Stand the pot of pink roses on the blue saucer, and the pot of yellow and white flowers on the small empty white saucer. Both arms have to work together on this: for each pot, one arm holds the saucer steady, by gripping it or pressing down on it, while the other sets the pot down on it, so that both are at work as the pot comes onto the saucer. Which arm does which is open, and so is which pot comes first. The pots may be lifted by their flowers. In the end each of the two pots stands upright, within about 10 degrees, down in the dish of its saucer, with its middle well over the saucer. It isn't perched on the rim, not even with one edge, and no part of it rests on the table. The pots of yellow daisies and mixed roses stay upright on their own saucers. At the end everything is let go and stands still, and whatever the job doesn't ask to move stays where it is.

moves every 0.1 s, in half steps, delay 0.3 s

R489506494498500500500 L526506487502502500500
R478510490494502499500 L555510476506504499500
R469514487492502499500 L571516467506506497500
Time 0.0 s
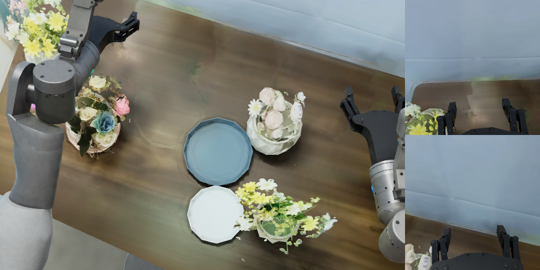C576 R572734333496526596600502504072e568726189 L462738371521557579597500474072e428728248

R476506492 L545512478
R478508490496500501500e511496492 L543512478502502498500
R476510488494502501500e511496492 L554512472506502499500
R469512485492500499500 L568518462506506497500e507508470
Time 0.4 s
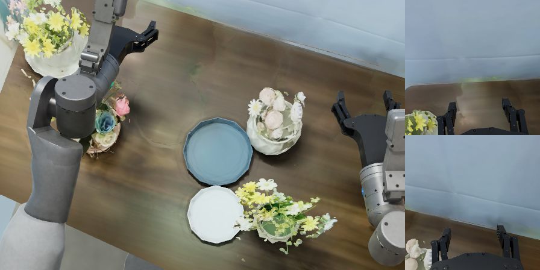C576 R568736331497530595600501502072e567726188 L471739367524554580596500472072e431730244

R478506492 L542514474e495502483
R478506492496500501500 L533518470502504500500
R474512488494502501500 L537522457504504499500
R469512485492500501500e503498493 L547532445504504497500
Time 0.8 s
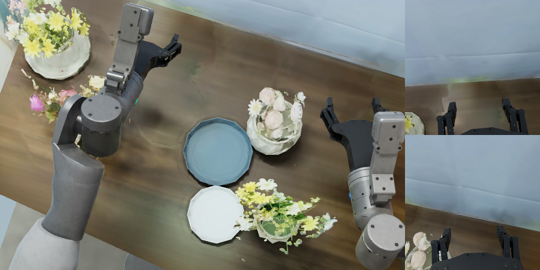C576 R564738329498534594600501501072e567726186 L481742361526551582595500470072e434732238

R480506491e514498498 L530520464
R480506491496500499500 L526524461502504498500
R474510488494502499500 L526526451508506499500
R467512487494500501500 L529540436506506499500
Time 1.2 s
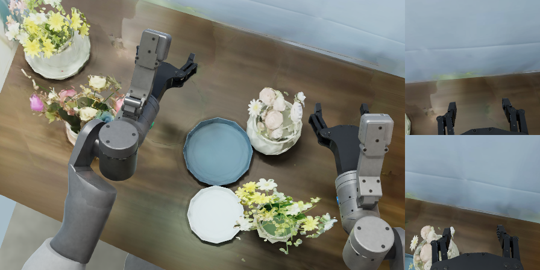C576 R560741327499538593600502500072e566725185 L488746354528549583595500468072e433733231

R478508492e508498499 L519528458
R480508491496502501500e510498500 L515528459502504500500
R474510488494502499500 L515528449506504499500
R467510487494500499500 L519542434504506499500
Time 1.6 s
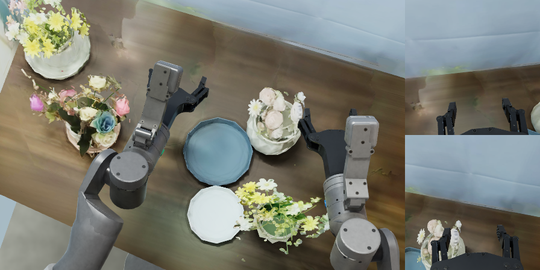C576 R555743325500541591600501500072e565725185 L493751345531544584594499465072e431732222

R478504492 L513528457
R478506492494500501500 L509530456502504500500
R476510488492502501500e500502502 L509532446506504497500
R469508487494502501500e503500504 L513546433502504500500
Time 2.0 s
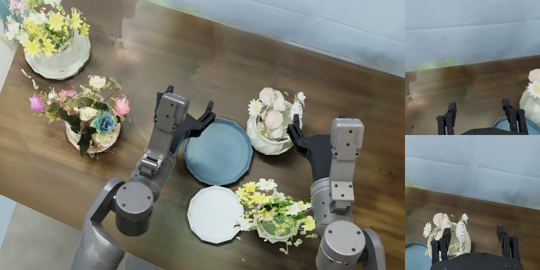C576 R551745323501545590600500498072e565725185 L497756335534541585593500463072e428730214

R478506492 L509532456
R479506494496498501500 L509530456502504500500
R476510490494500499500 L509532446506504497500
R472510489494502499500 L511544435502504500500
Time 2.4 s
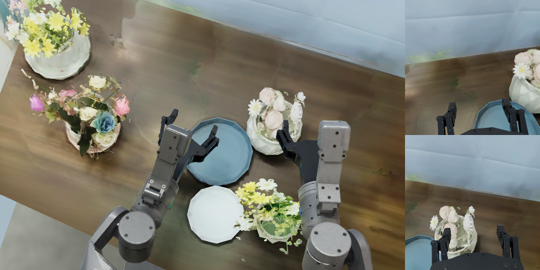C576 R546747320502549587600500497072e564725185 L499761325537537585592500461072e425728206

R478508492 L509532456
R483508493496500501500e513502506 L506526464500504500500
R484508493e517502507 L506520466504504499500
R485504495498498498500 L506524466
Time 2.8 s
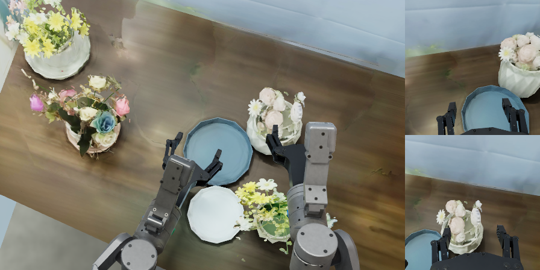C576 R542748319503552586600500496072e562726185 L501767316539534586591500459072e423725201

R487504494 L505520473
R489502496498500500500 L504514477500502500500
R491504495 L503512481
R491504497498502500500e512502508 L501512484
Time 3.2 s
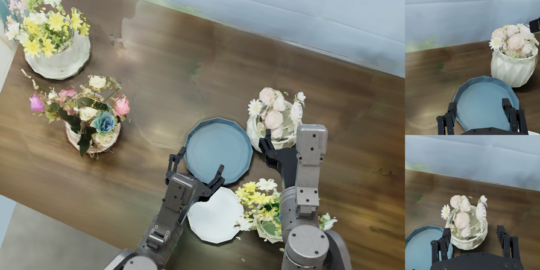C576 R539750317503554584600500496072e564726186 L502771310541532586590500457072e422724198

R493504497e516504511 L504510485502502500500
R492500499498498500500 L504510485
R493502497 L501512484
R496500499 L502508489
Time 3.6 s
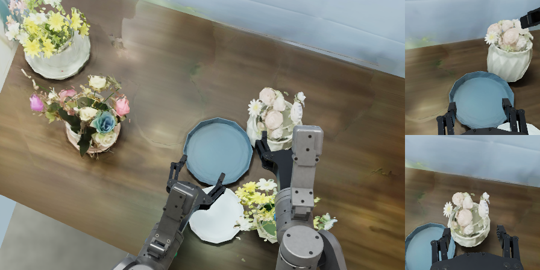C576 R538751316504555583600500495072e564726187 L503772307541531585590500456072e421723197

L501506496
hold
hold
hold
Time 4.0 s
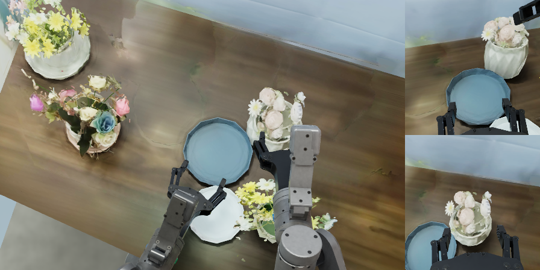C576 R537751316503556583600500496072e565726187 L503774305542531585590500456072e421722197

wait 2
R498518523496500499500 L503514504
R496536547492500499500 L503528508
R499524541 L503524504
R499524541496502501500 L502516502
R496540549492500501500e504514560 L504516501
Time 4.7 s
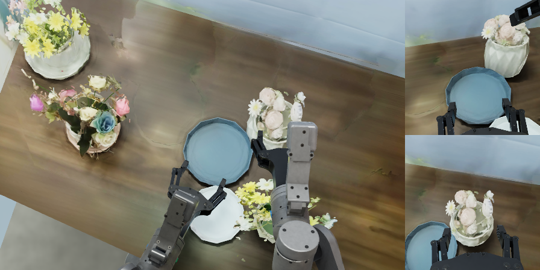C576 R536754319503558581600500496072e564727190 L503776305542531585590500456072e422723197

R497534541e517510552 L502518502
R505520528 L502516500
R501520518 L502514500
R501522516 L502512500
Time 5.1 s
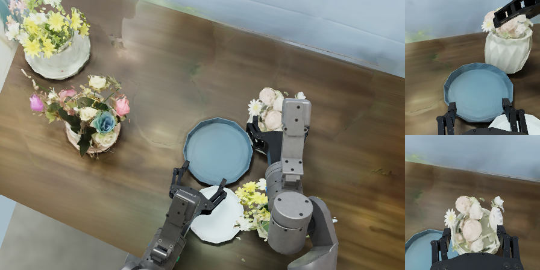C576 R535761327503562579600501496072e562730200 L503780306542531585590500456072e423724198

R501514508500500500460 L502508500
R503504504500500500460e514500508 L500508498
R500506500498500500460e513500506 L500506498
R498506498500498498460 L499506496
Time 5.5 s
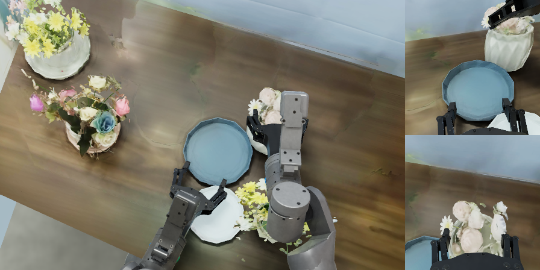C576 R536764331503561579600500496066e563731204 L504782306542530586590500456072e424725199

R500506498500498498460 L499506496
R499506496498498498460 L499506496
R502492498 L499506496
R504476499 L500506498
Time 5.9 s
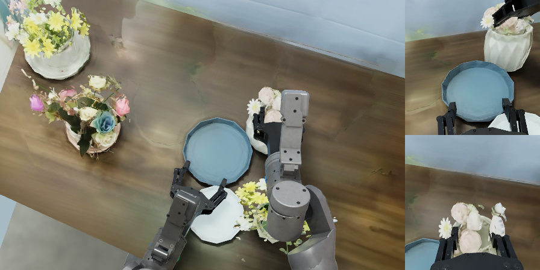C576 R536764332504561579600500495048e565731205 L504782306542530586590500456072e424725199

R504478501 L500506498
R503470506 L500506498
R503472504 L499506496
R501470506e514500512 L499506496
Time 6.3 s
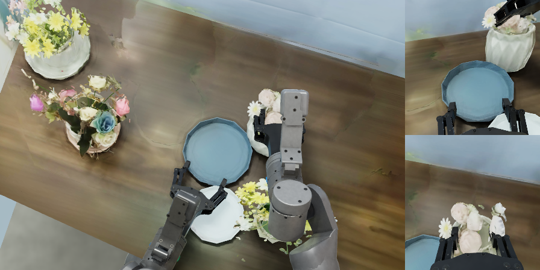C576 R536763331503562578600499497048e565731205 L504782306542530586590500456072e424725199

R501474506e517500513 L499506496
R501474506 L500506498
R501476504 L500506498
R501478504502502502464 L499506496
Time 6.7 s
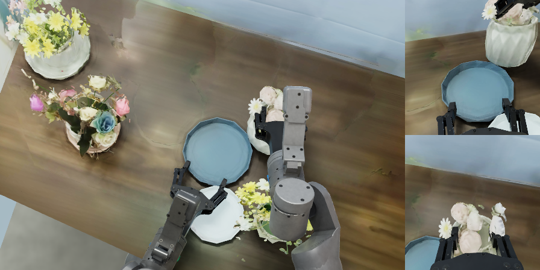C576 R536760330503563578600500496048e565731206 L504782306542530586590500456072e424725199

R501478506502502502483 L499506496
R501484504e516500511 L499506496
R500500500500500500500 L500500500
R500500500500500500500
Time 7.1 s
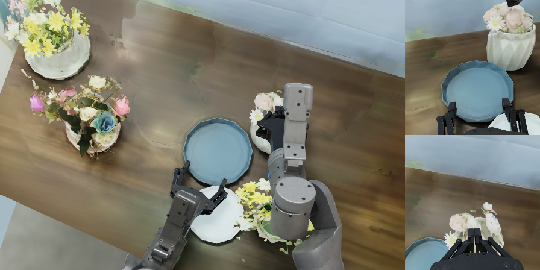C576 R536756331503562578600500496001e566731207 L504782306542530586590500456072e424725199

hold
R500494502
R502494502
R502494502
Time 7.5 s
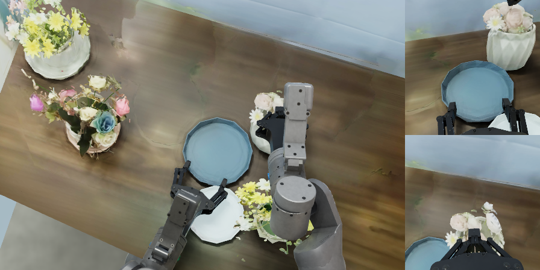C576 R536756330503563578600500496000e568731208 L504782306542531585590500456072e424725199

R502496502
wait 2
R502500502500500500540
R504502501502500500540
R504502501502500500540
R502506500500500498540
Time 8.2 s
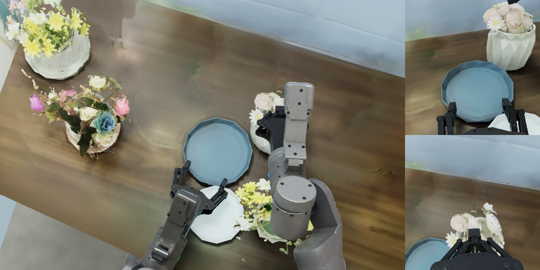C576 R536755331503563578600501496005e568731208 L504782306542531585590500456072e424725199

R500506500500500500530
R500504500502500500517e519498505
R500506500500498500505e521498506
R502504502
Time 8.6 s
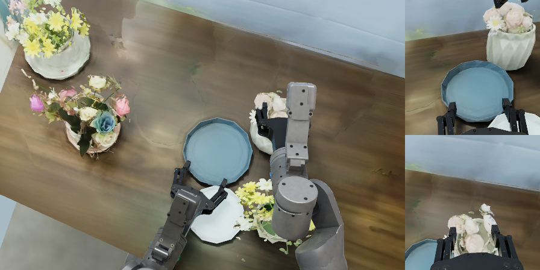C576 R537756331504562579600500495061e569731208 L504782306542531585590500456072e424725199

R500514502
R500524500
R498528498
R495530497
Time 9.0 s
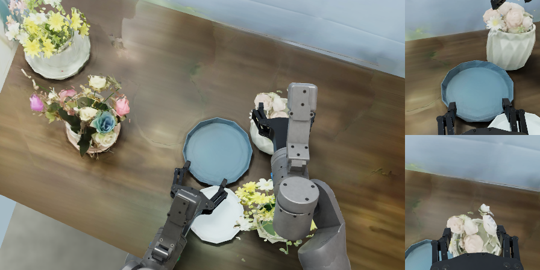C576 R537756331503561579600501495072e571730208 L504782306542531585590500456072e424725199

R497532496
R497532496
R495520497500500498460
R496508499500500498460
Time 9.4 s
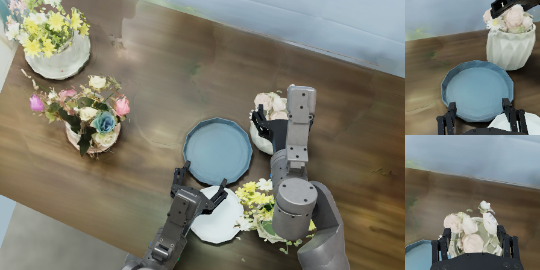C576 R537760332504561579600501495072e572730208 L504782306542531585590500456072e424725199

R496504499500500500460
R498502498500498500460
R498502498500498500460
R498502498500500500460
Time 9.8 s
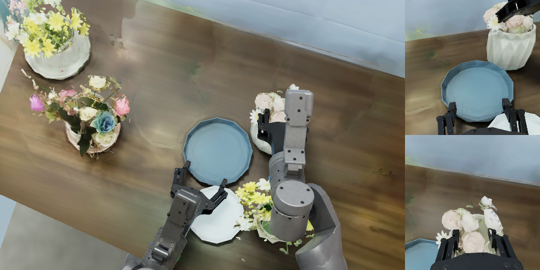C576 R538764332504561579600500495045e572730208 L504782306542531585590500456072e424725199

R498488498
R500472500
R502446502
R503430504
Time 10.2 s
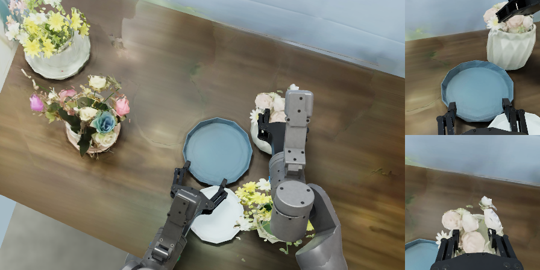C576 R537764331504561579600500495045e572730208 L504782306542531585590500456072e424725199

R501452506
R501480506
R502496502
R502496502
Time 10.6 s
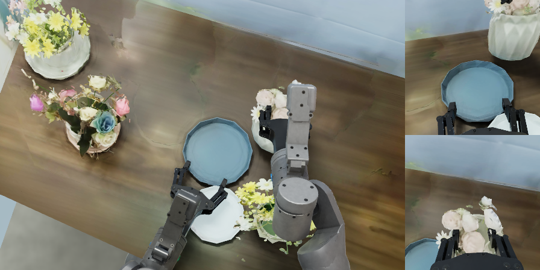C576 R537755331504561579600499495045e571730208 L504782306542531585590500456072e424725199

R502496502
R502496502
hold
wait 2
R476498492500486500490
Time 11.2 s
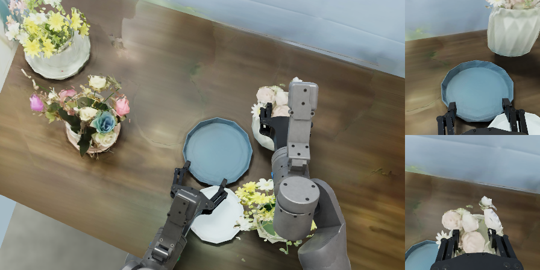C576 R537754331504561579600500495045e571730209 L504782306542531585590500456072e424725199

R451498484500472500490
R441498478500466500490
R441498478500466498490
R441500478500466498490
R441500478500466500490
R443502477500466498490
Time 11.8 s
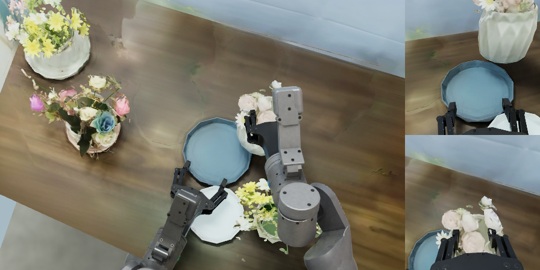C576 R528753328489561579599500514045e577729209 L504782306542531585590500456072e424725199

R441504478502466498490
R446508479502466498490
R454514482500468498490
R474510490500480498490
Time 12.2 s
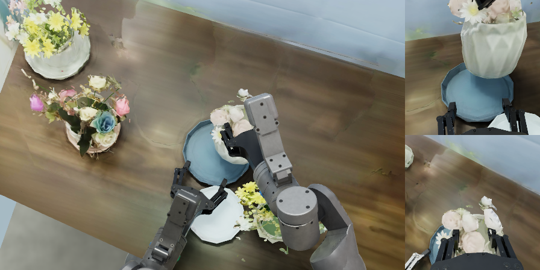C576 R515753323470561573593500538045e585726213 L504782306542531585590500456072e424725199

R487514496500492498490
R487522494
R491528493
R493528495e507496503
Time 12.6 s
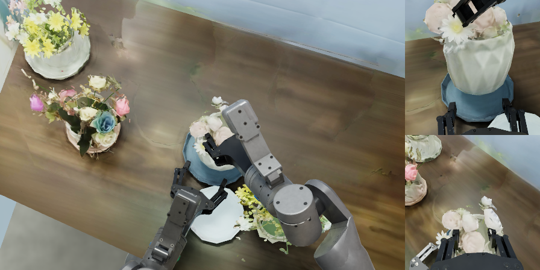C576 R508755320458561567585500553045e591724218 L504782306542531585590500456072e424725199

R497520496e509496503
R502516498
R500516498
R500520498
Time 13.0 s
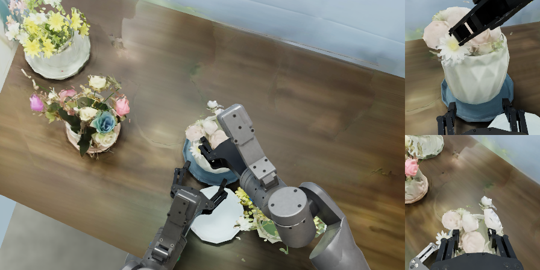C576 R506759320457561567584500554045e591724219 L504782306542531585590500456072e424725199

R499518496
R499516496
R499516496
R499512496
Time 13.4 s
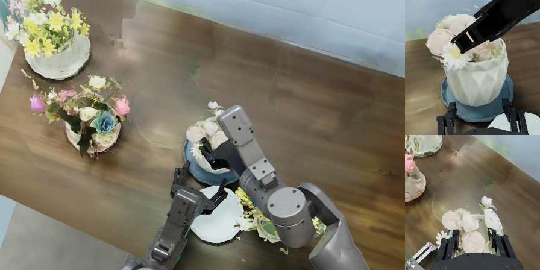C576 R506762320458561567584499554045e591723219 L504782306542531585590500456072e424725199

R499508496
R499506496
R499504496
R499504496
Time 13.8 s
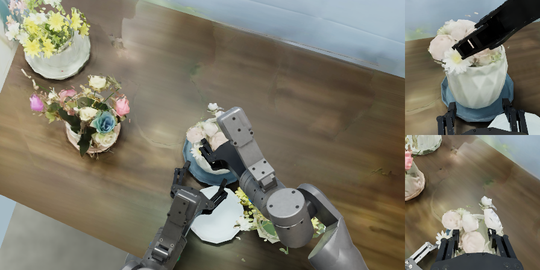C576 R506763320458561567584499554045e591723219 L504782306542531585590500456072e424725199

R499504496
R499504496
R499504496
R500504498
R500504498
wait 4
R500502498500498500528
R500502498500498500528
R502502500500500500524
R502500502500500500507
hold
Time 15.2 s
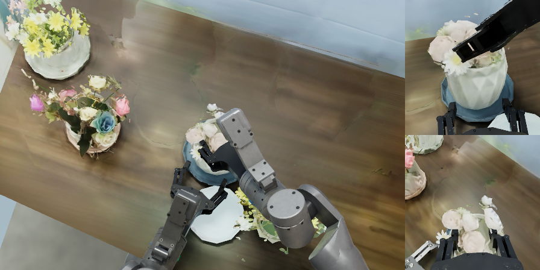C576 R506764320457561566584500555057e592723219 L504782306542531585590500456072e424725199

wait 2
R512476486 L500494500
R521452470 L500488500
R518448475 L500486500
R524452474502494502500 L503480504
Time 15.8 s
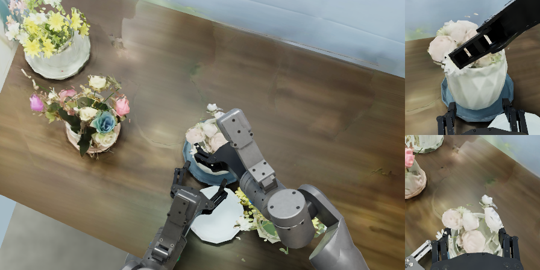C576 R506764319457562566583500555072e593723218 L504782306542531585590500456072e424725199

R533450466502486500500 L505474503
R537456469502476498500 L504474499504502497500
R536466473502470498500 L503476493
R543470478503468495500 L503482481504508497500
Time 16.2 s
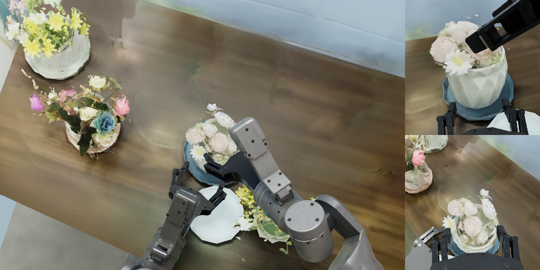C576 R511755312454562564581500558072e600718215 L503780305542532585590501456072e423724198

R543470476501466496500 L503486471504514497500
R543472478501468496500 L500492465502514498500
R543476480503468495500 L500492465502514498500
R543482478501468496500 L502490465502514498500
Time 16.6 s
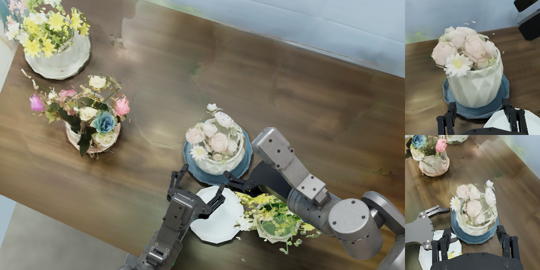C576 R518750305442563551566500575072e614705215 L503778302545531584588501452072e420722197

R543486478501468496500 L500490465502514498500
R543488476502466498500 L502490465502514498500
R544492474502466498500 L502492465502514498500
R546498474501468496500 L502492465502514498500
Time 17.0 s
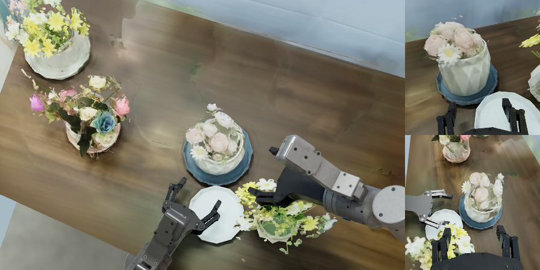C576 R527746298432565535545499589072e624691215 L501778295553531579583501444072e413718196

R544502472501468496500 L502492463502514498500
R538502475499470496500 L502490465502512498500
R533504480500476498500 L503492471500510498500
R524502486502480500500 L506492477502510498500
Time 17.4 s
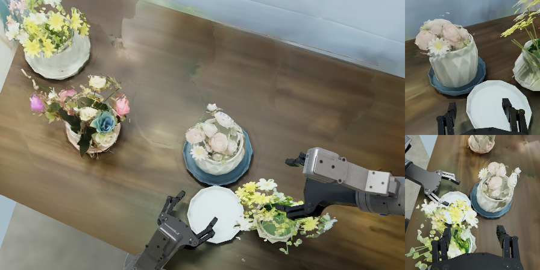C576 R536745292427566516521499598072e627683216 L500779288560531574577501436072e407714196

R513502492502488498500 L506490489502506498500
R509498494502492500500 L506492489502504498500
R508498490500488500500 L506490489502506498500
R513502492500488498500 L508492488502506498500
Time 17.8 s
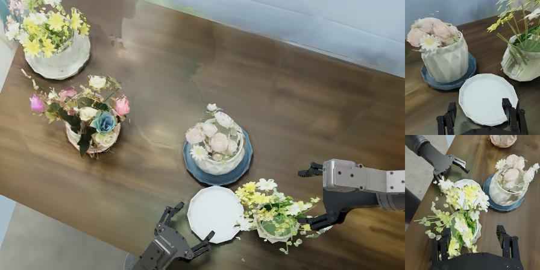C576 R542746287426567504504499600072e627681217 L499779282565531570573501432072e404711196

R507500495502490500500 L507490491
R507500493500490500500 L506490489502504498500
R507500491500490500500 L506492489502506498500
R505498493502492502500 L508490490502506498500
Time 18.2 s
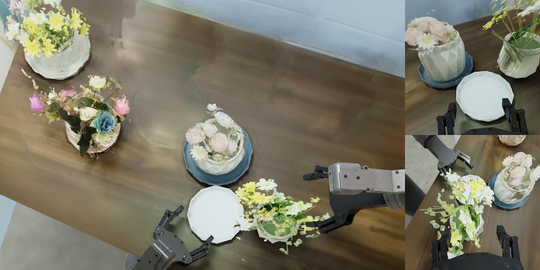C576 R545746286427568498497499600072e627681217 L499779280566531568571501430072e402710196

R501498496 L507492495
L508490499
L508490499
L508490501
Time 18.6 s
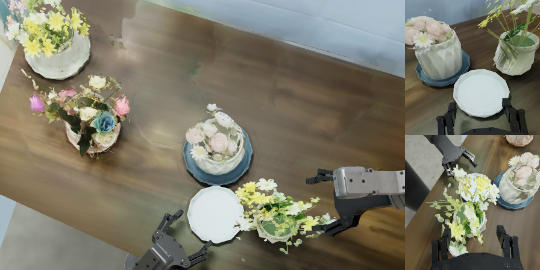C576 R547746284427568495492499600072e627681218 L499779279568531566570501428072e401710197

L508490501
L506492501
L504494501
L504496501
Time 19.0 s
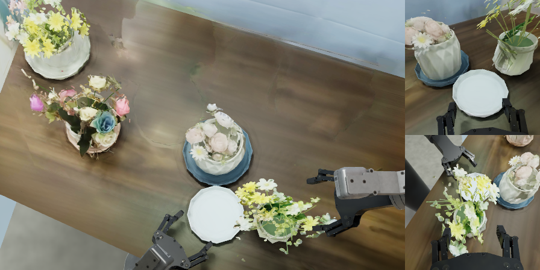C576 R547746284427568494492499600072e627681218 L499779278568531566569500428072e401709197

hold
hold
hold
hold
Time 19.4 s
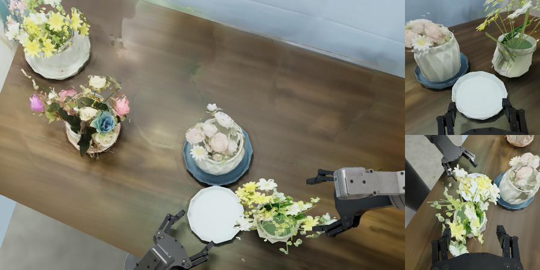C576 R547746284427568494491499600072e627681218 L500778278569530566569500428072e401709197

R477516496499510492500 L507508503
R456530493500522486500 L513516504
R447536487500522488500 L509518503
R455540486498520488500 L504514501
R466540490499510494500 L500512500
R477538494 L500512500
R486542500 L498512500
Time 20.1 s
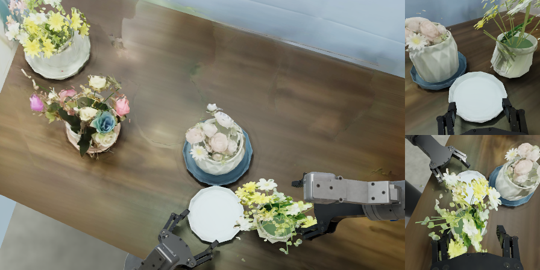C576 R539753284434575505506499600072e627683217 L502780279569530566569500428072e403712197

R488544502 L498512500
R492526501498500500460 L500510498
R498508500498502500460 L500504498
R503502504500502500460
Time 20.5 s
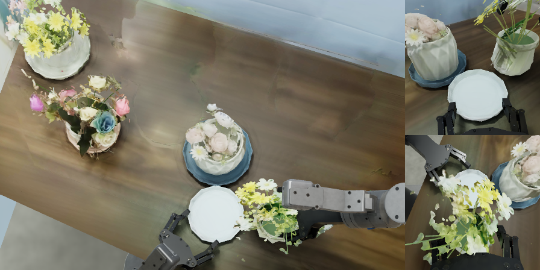C576 R534761283435576506508499600072e625688218 L502782279569530566569500428072e404713197

R502502502500500500460
R502500502500500500463
R502500502500502500463
R502500502500502500463
